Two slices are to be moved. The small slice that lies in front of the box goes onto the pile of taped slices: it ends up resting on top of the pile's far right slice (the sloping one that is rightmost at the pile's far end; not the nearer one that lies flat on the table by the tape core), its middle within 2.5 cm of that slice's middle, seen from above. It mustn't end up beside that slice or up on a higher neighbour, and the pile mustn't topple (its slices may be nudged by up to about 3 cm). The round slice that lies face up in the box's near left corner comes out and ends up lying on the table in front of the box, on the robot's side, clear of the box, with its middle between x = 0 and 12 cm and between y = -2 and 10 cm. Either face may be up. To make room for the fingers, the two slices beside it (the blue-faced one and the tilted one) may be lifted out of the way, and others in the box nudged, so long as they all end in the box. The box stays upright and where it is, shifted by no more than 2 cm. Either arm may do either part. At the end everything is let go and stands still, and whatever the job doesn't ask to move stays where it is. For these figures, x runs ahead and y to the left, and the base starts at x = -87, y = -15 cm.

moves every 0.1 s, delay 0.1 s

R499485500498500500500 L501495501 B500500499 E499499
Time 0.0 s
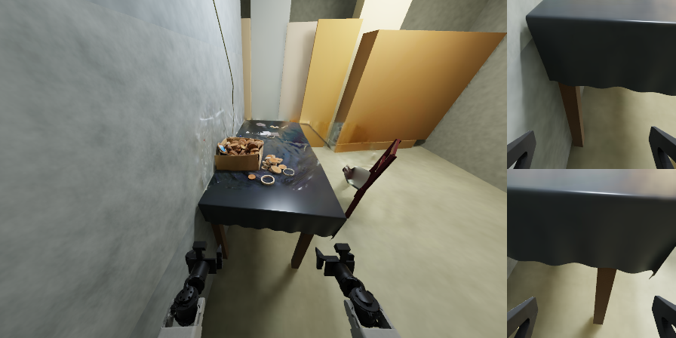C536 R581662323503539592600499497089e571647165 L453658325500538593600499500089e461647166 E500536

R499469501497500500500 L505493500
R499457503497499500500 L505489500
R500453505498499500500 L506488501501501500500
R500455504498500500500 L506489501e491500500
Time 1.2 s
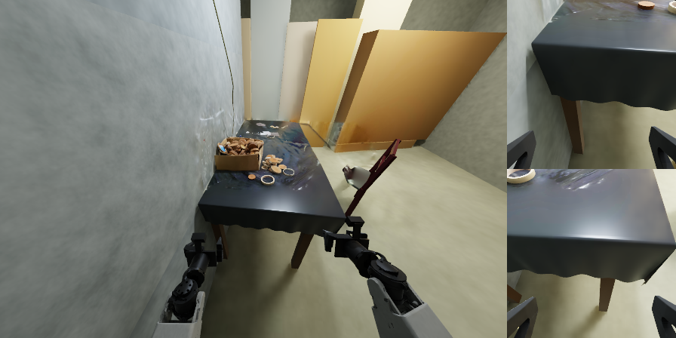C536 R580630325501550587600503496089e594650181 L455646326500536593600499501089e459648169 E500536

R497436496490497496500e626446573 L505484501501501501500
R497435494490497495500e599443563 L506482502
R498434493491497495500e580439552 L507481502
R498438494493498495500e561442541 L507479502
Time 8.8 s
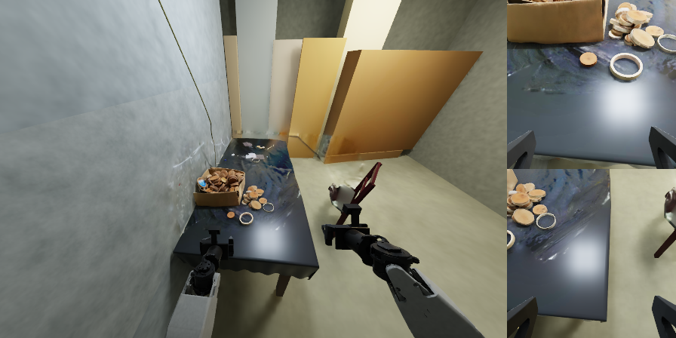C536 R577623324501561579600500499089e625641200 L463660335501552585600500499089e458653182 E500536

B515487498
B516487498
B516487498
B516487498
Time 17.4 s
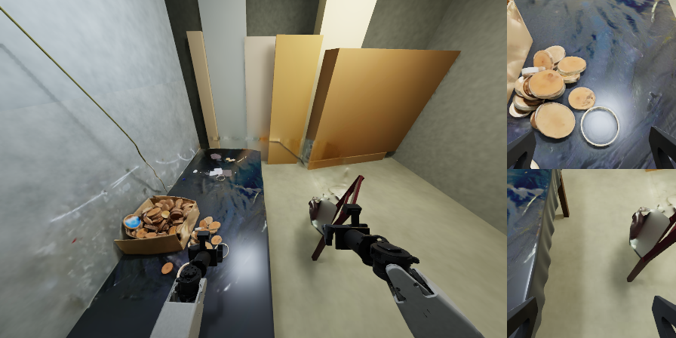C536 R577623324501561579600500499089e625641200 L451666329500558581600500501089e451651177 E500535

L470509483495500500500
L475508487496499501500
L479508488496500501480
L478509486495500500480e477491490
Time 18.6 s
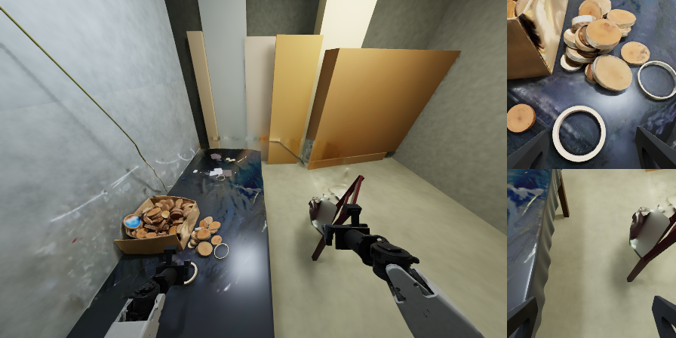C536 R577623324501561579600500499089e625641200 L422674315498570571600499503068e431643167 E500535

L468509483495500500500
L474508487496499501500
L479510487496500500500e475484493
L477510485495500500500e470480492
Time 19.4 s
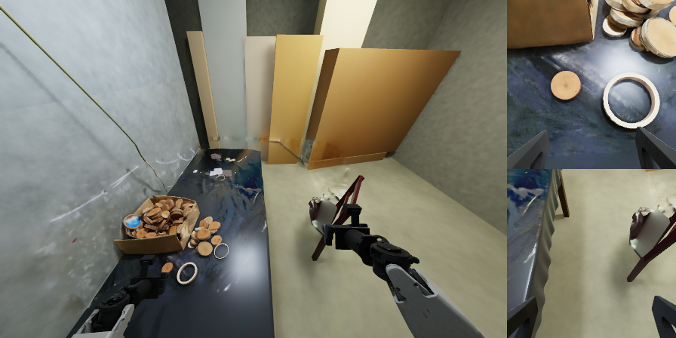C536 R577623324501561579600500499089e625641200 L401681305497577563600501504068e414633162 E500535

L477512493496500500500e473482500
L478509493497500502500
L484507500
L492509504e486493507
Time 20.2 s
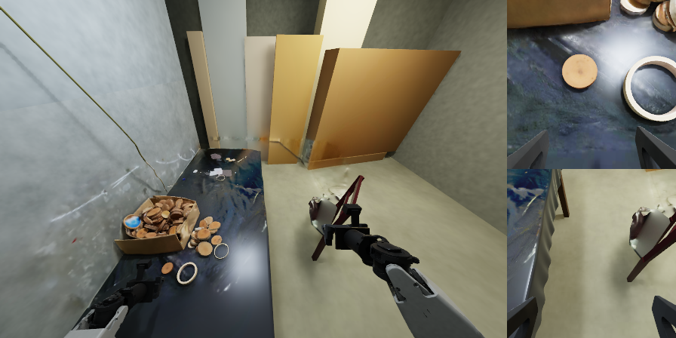C536 R577623324501561579600500499089e625641200 L393690304498581559600499504068e403627165 E500535

L495503506e487492507
L495503505e484490507
L495503503
L496501502
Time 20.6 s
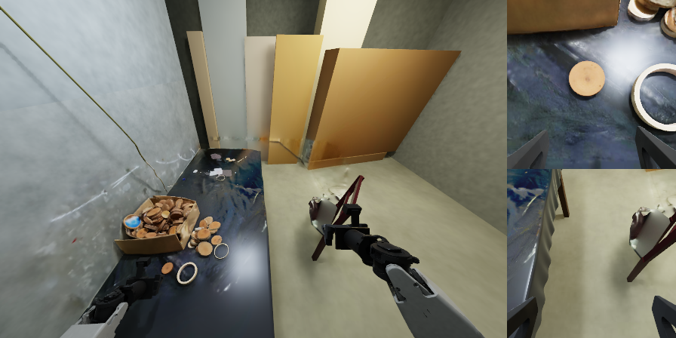C536 R577623324501561579600500499089e625641200 L391691306498580560600500503068e399625167 E500535

L498500501
hold
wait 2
L499509511
L499519522499501499500
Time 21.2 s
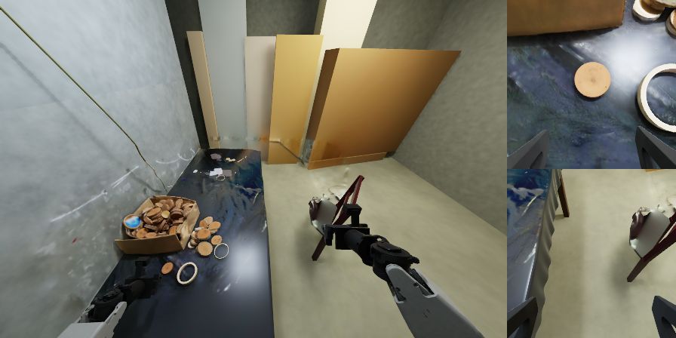C536 R577623324501561579600500499089e625641200 L389692307497580560600501504068e398626170 E500535

L499516523
L496510524
L494510523e490501523
L496513520e490500523
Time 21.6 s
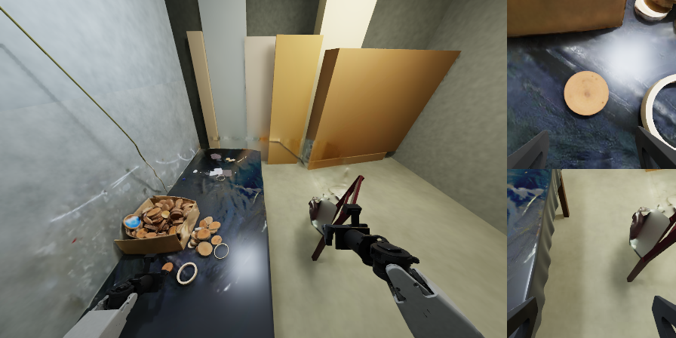C536 R577623324501561579600500499089e625641200 L390701315499580559600499504068e398629177 E500535

L498508514
L497505512
L497505511
L498506509
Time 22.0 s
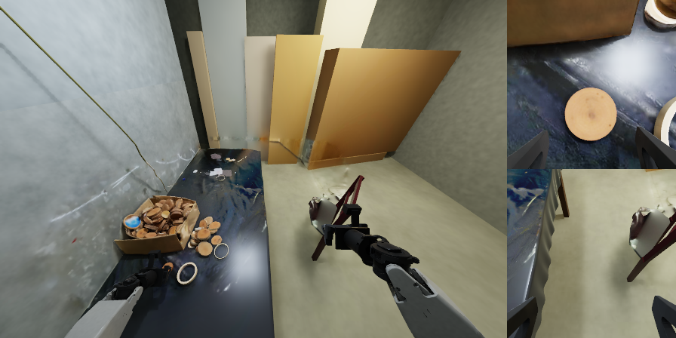C536 R577623324501561579600500499089e625641200 L389704319498581559600500503068e396629182 E500535

L502506506
L500504505e495497507
L499503506e494497508
L500505505
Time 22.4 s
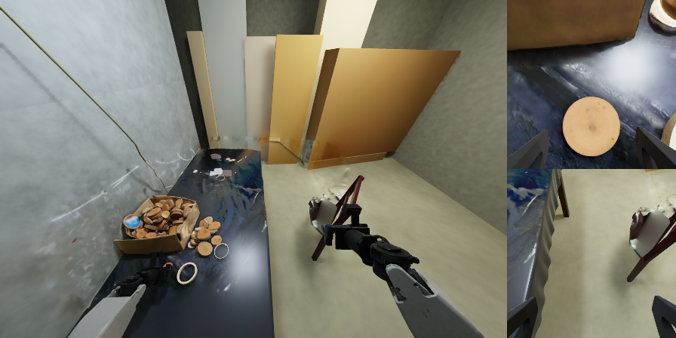C536 R577623324501561579600500499089e625641200 L391708321500581559600498503068e396630185 E500535

L497502507
L498499506
L499498503
L500498501
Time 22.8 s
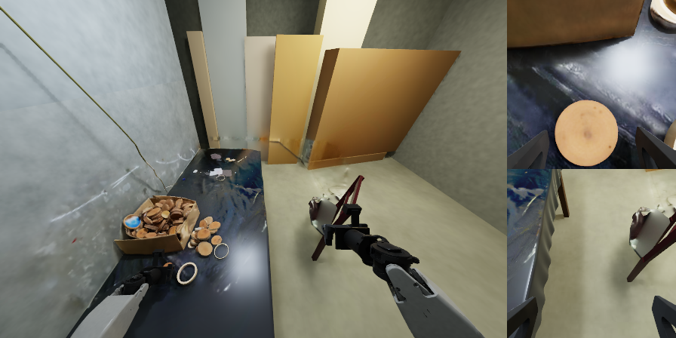C536 R577623324501561579600500499089e625641200 L390709322499581559600499503068e395631187 E500535

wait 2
L499501502
L498504504
L498504505
L499503505
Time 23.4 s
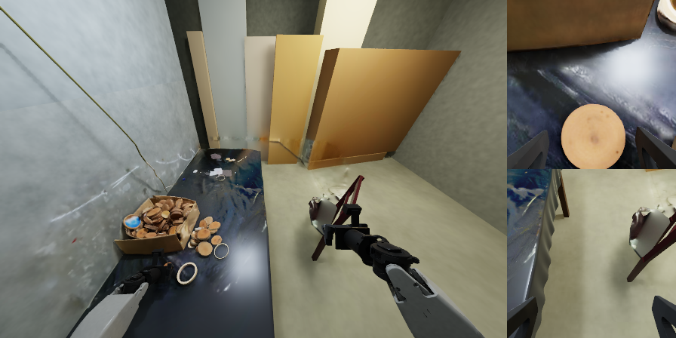C536 R577623324501561579600500499089e625641200 L388710323498581559600499504068e396631188 E500535

L500502504
L500501503
L501500503
L501500502500501501460
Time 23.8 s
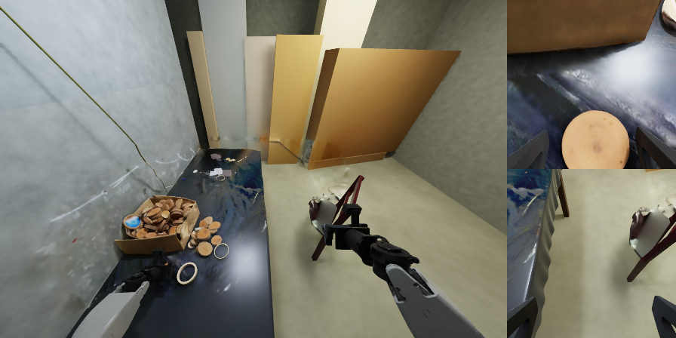C536 R577623324501561579600500499089e625641200 L388711324498581559600499504068e396631190 E500535

L500499501500501501460
L500499501500500500460
L500499500500500500460
L500499500500500500460
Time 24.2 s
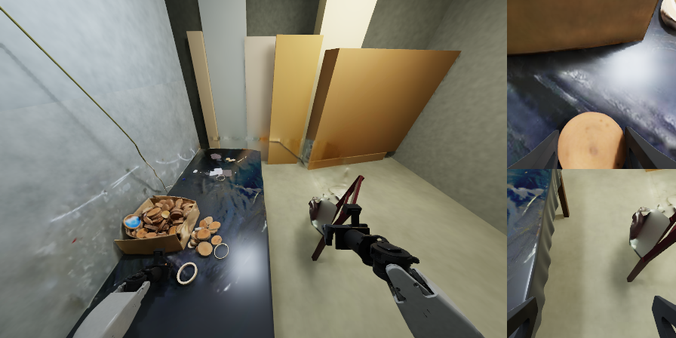C536 R577623324501561579600500499089e625641200 L389712325498581559600500503050e396632190 E500535

L500498500500500500460
L500499500
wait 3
L503481498
L505463497
L517457501
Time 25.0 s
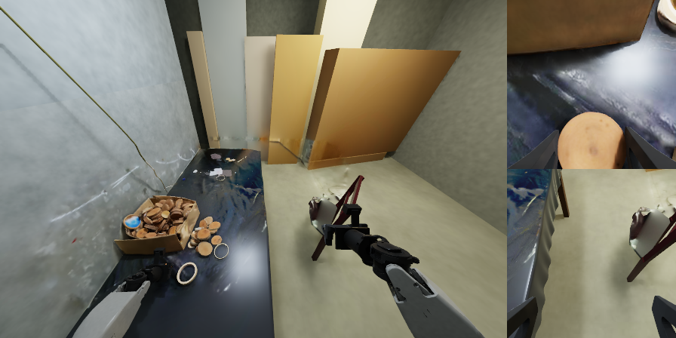C536 R577623324501561579600500499089e625641200 L390708324499581559600500503050e395631189 E500535

L524462504499501500490
L534476508497502499490e498499507
L539485512497502499490e498501515
L535489515497502500490
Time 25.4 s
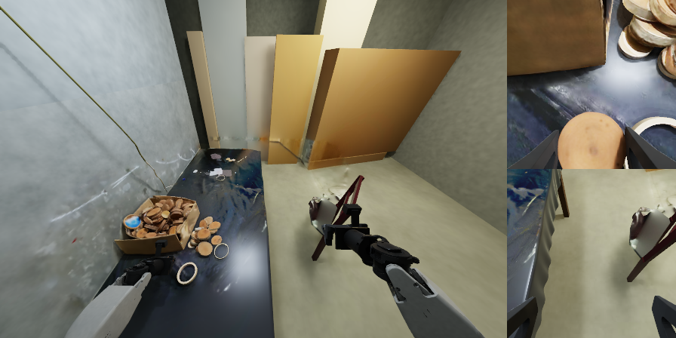C536 R577623324501561579600500499089e625641200 L402696326500583556600499502050e395631189 E500535

L530487517498502500490
L530486519499501500490
L533487518498501500490e500503523
L537490519498501499490e498501527
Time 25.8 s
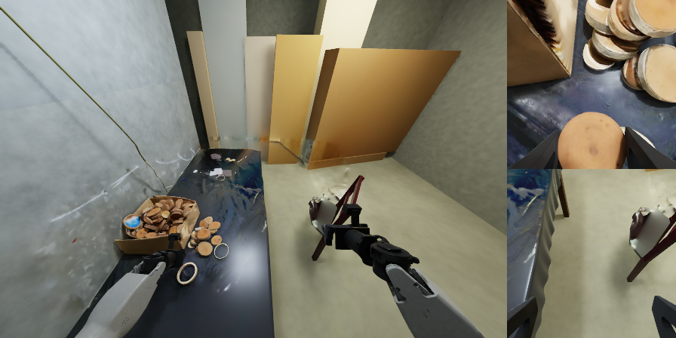C536 R577623324501561579600500499089e625641200 L410693331499585553600501501050e397633196 E500535

L536491520497503499490
L523487524498501501490
L522486530498502500490e500501537
L526492530497504500490e488490546
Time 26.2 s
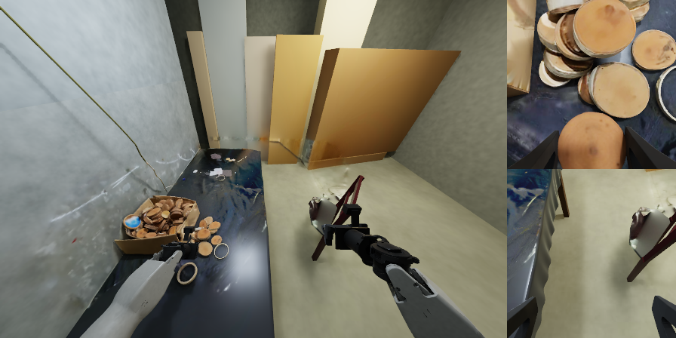C536 R577623324501561579600500499089e625641200 L424690338501587549600500498050e398635206 E500535

L525494530496505501490
L509489539496505504490e481477557
L506487546496506504490e480472565
L507489547495507504490e480466570
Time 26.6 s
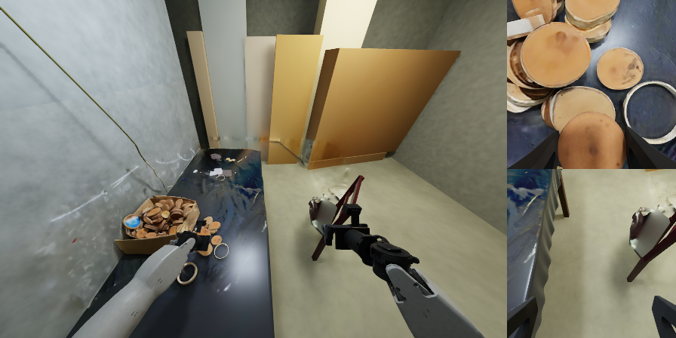C536 R577623324501561579600500499089e625641200 L434691346504590543600499492050e395633221 E500535

L506492551494508505490e483461577
L506493556493509505490e486455584
L504493561492509505490e490450590
L501496567492509505490e495447594
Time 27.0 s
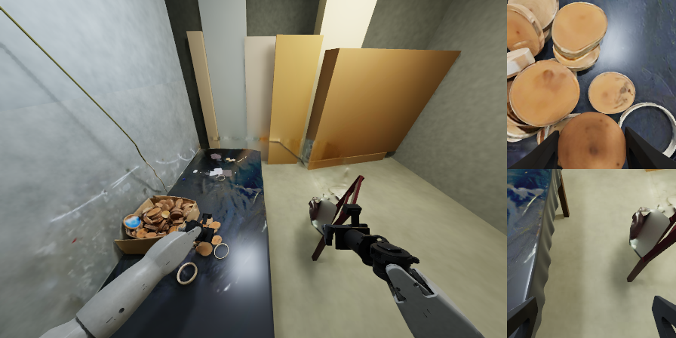C536 R577623324501561579600500499089e625641200 L438691355505592538599501485050e392627235 E500535

L499499569493509505490e501449593
L497502568493508505490e507451590
L494501563494507505490e507453581
L490503559496505505490e508456574
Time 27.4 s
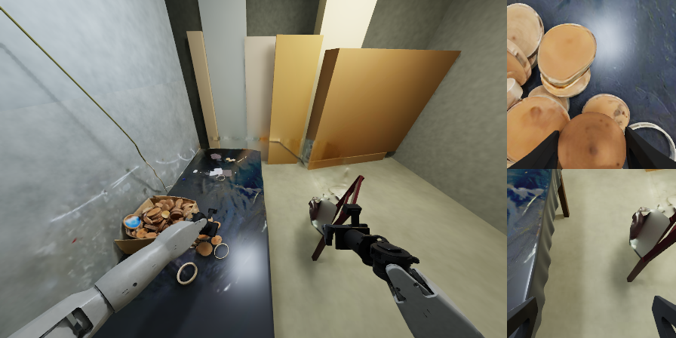C536 R577623324501561579600500499089e625641200 L441693363506594533598501479050e392621249 E500535

L490504554497504504490e509459566
L488504549498502504490e508463557
L488503542499501503490e508467549
L490502536e507471540
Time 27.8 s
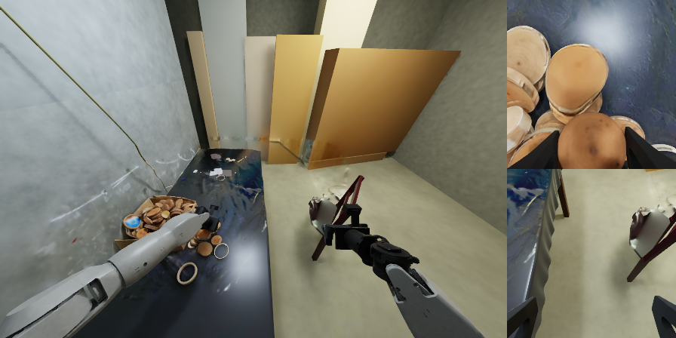C536 R577623324501561579600500499089e625641200 L439697371505595530597503476050e393614260 E500535

L492500530e506476532
L494498524e505482523
L497496518
L501496511
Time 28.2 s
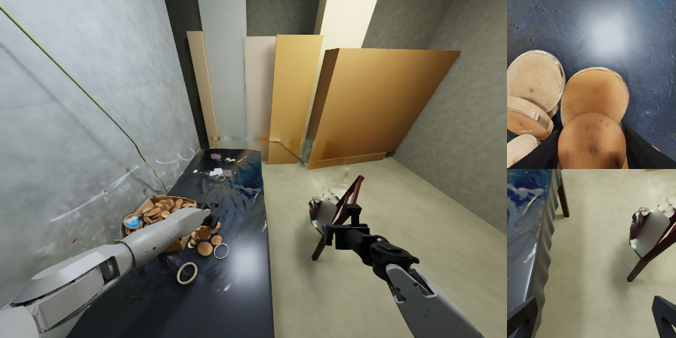C536 R577623324501561579600500499089e625641200 L436699380502596530597505476050e395607270 E500535

L503500503
L503500500e499494504
L502500499e499494503
hold
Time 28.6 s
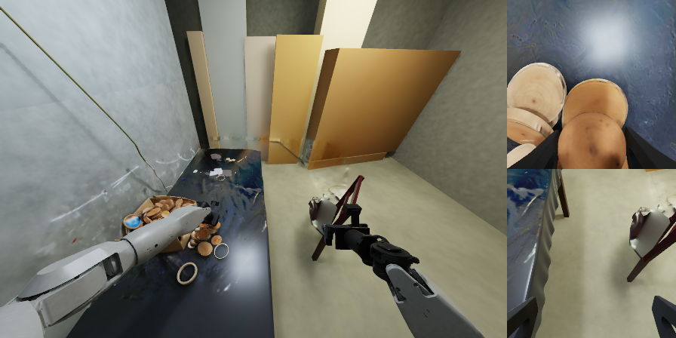C536 R577623324501561579600500499089e625641200 L438700380503596529597504476050e396607272 E500535

L500496503
L501498501
hold
hold
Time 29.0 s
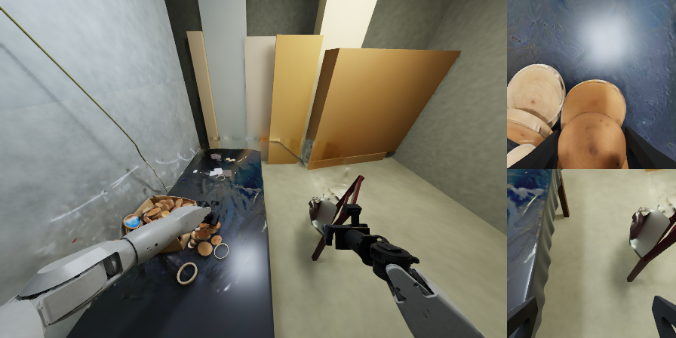C536 R577623324501561579600500499089e625641200 L438699381504595530597504476050e396606272 E500535

hold
hold
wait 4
L500505503
L500510506501500501490
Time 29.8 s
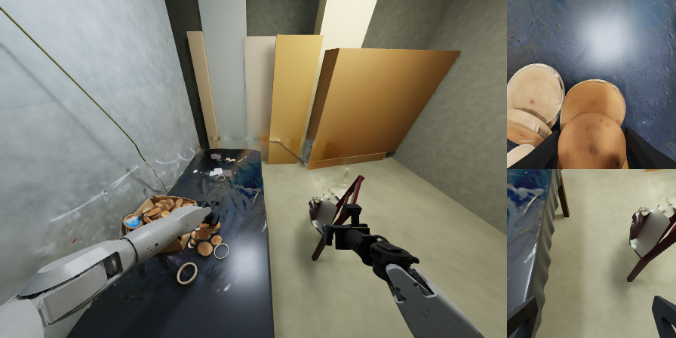C536 R577623324501561579600500499089e625641200 L438699381504595530597503476050e396606272 E500535

L500510506
L503508503e506494510
L503507503e504492510
L501503506
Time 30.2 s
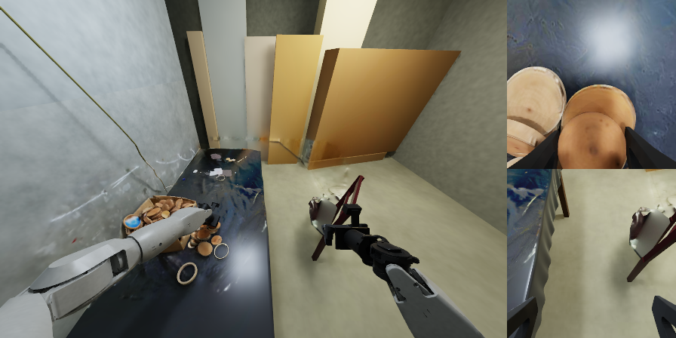C536 R577623324501561579600500499089e625641200 L438706380503596529597505476050e398606274 E500535

L500498508
L500502503
L501505500
L501506500e503493507
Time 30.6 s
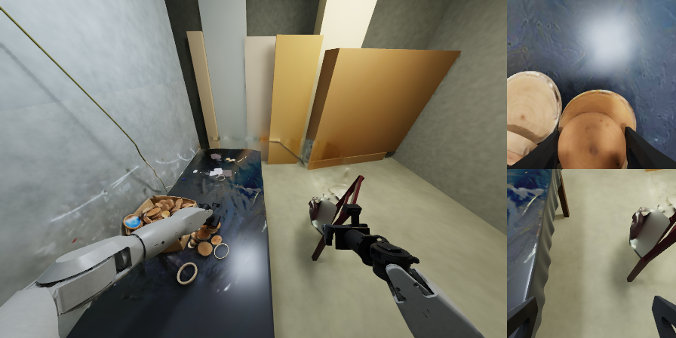C536 R577623324501561579600500499089e625641200 L437706383503595531597505476050e399605276 E500535

L502504499e502493507
L501498502
hold
L501501498
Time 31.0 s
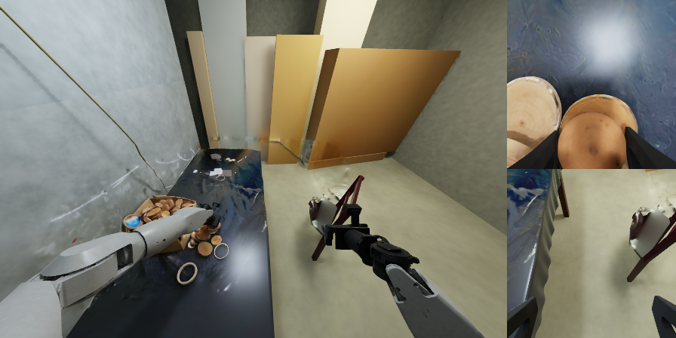C536 R577623324501561579600500499089e625641200 L438706384503595531597505476051e399604278 E500535

L501500498
L501501498
hold
hold
hold
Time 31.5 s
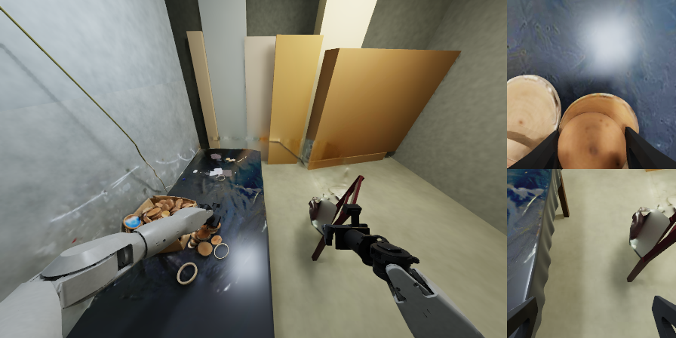C536 R577623324501561579600500499089e625641200 L437707383503595531597505476051e399604278 E500535

hold
L500499500499500500522
L500499499499500500522
L501499500500500500520
L500498501
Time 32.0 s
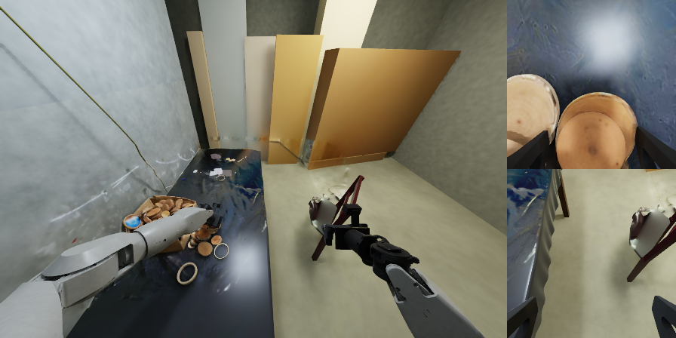C536 R577623324501561579600500499089e625641200 L438707383502595530597505476069e400604278 E500535

hold
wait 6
L499488497
L498477494
L501467491
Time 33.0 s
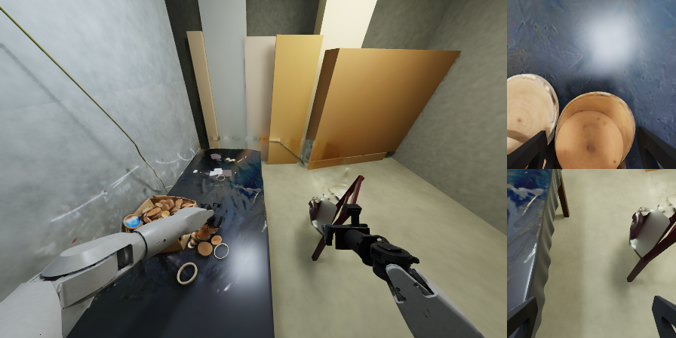C536 R577623324501561579600500499089e625641200 L441704381504595530597504475071e397602276 E500535

L492465489502499500500
L490454487504498498500
L490447483505497497500e462471477
L485445481506496496500e461468472
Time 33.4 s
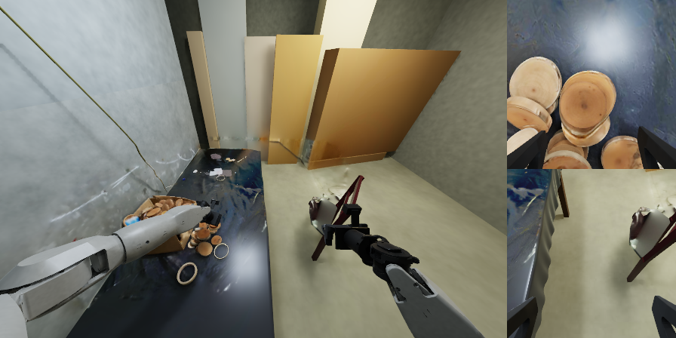C536 R577623324501561579600500499089e625641200 L439688376505594534597502478071e387596270 E500535

L477443484507496496500
L468462483503497498500
L462477485
L460485487
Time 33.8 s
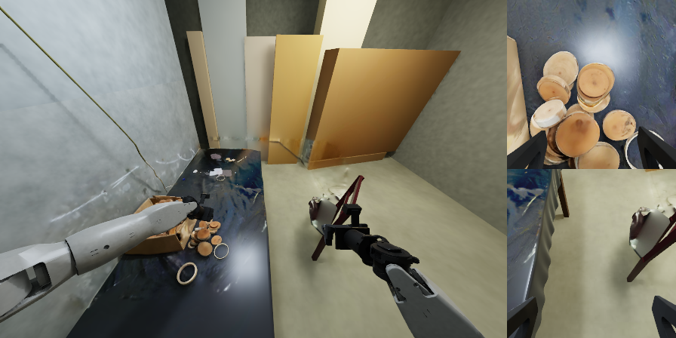C536 R577623324501561579600500499089e625641200 L431671371508591540598500482071e376587261 E500535

L477490491
L477494492499500501500
L470495493498500502500
L463494492498500502500e489483489
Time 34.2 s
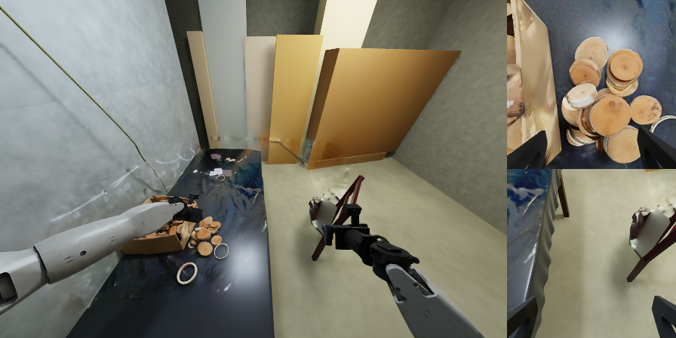C536 R577623324501561579600500499089e625641200 L420669367507592539598501482071e371583255 E500535

L472495495e492485493
L467492498500499502500
L467492499500500502500
L461494495499500502500
